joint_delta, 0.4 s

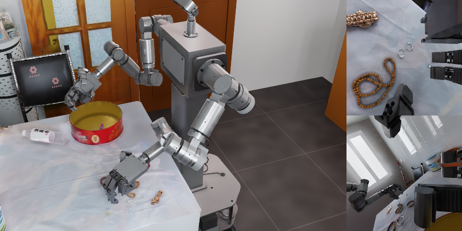R joints -86 107 -120 133 154 87 104, 491 -169 270, 26 94 23, -42 -11 90, 96, tips -59 -41 149, -89 -150 147, -66 -171 144, -5 -90 64. L joints -137 -73 -151 -97 -152 -115 53, 465 308 65, 5 -27 -96, 69 70 -16, 53, tips -58 80 131, -65 137 125, -44 166 129, -11 105 32. Torso joints 14. Base. Camera 758 1518 1271, -33 -75 -56, -91 41 0

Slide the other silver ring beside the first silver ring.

R500500500500500500500503t500499500i500500500m501501500r500500500 L406634497352492525533522t499493505i494512504m494513501r500500500
